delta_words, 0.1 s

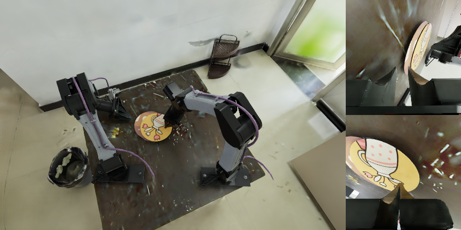R -26 792 418, -29 95 12, 83 32 -46, 0. L -225 813 476, 85 52 9, 52 -85 3, 21. Camera 838, 0 86 52, 100 0 0

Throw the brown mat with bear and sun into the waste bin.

R right 5 down 8 near 4 tipaway 1 tipright 1 L right 6 down 9 near 8 tipnear 2 tipright 1 open 1
